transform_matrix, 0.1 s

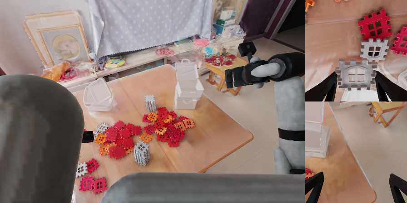R 546 -271 318, 73 -13 -68, 2 -98 21, 89. L 326 394 78, 0 -1 -100, -92 -40 1, 52. Base. Camera 63 61 681, 69 1 -72, 2 -100 0
right matrix: 0.688 0.025 0.725 0.546 0.171 -0.977 -0.129 -0.271 0.705 0.213 -0.676 0.318; gripper: 0.089
left matrix: 0.395 -0.919 -0.002 0.326 -0.919 -0.395 -0.015 0.394 0.013 0.007 -1.000 0.078; gripper: 0.052
base: 0.000 0.000 0.000

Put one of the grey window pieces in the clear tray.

right matrix: 0.688 0.025 0.726 0.546 0.171 -0.977 -0.128 -0.270 0.706 0.212 -0.676 0.318
left matrix: 0.266 -0.964 -0.009 0.299 -0.964 -0.266 -0.015 0.396 0.012 0.013 -1.000 0.088; gripper: 0.046
base: 0.000 0.000 0.001
